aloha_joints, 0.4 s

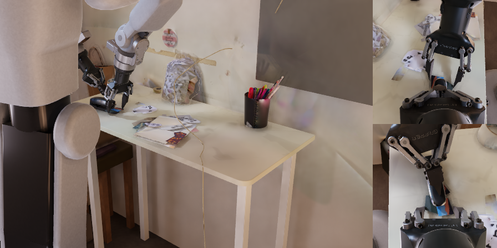R joints -152 -80 75 92 103 -24 7, 436 67 19, 14 35 -93, 93 -38 0, 60. L joints 27 -39 29 -87 -18 16 61, 446 94 51, -2 -65 -76, -100 4 -1, 0. Camera -837 -779 596, 84 38 -39, 41 -91 0
[0.465, -0.688, 0.505, -1.518, -0.315, 0.281, 1.065, 0.00, -2.657, -1.393, 1.315, 1.609, 1.793, -0.424, 0.124, 0.59]

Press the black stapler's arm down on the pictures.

[0.470, -0.691, 0.513, -1.509, -0.307, 0.281, 1.065, 0.00, -2.657, -1.393, 1.315, 1.608, 1.793, -0.423, 0.124, 0.19]
